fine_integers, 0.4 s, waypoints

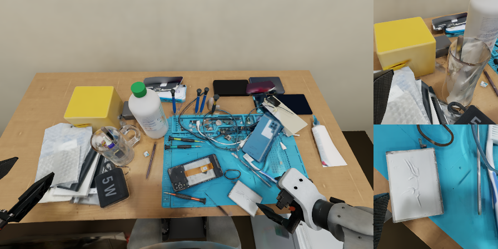R 120 -216 77, 40 36 -84, 66 -75 -1, 82. L 164 280 210, 90 -35 -27, -36 -93 3, 82. Camera 100 1 501, 46 -3 -89, -3 -100 2
12022,-21604,7728,-26479,-10010,-7680,8217,16440,27980,20954,22934,-3995,17281,8220

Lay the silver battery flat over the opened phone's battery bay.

10617,-18550,6039,-25595,-12080,-6842,8217,16440,27980,20956,22934,-3996,17281,8220
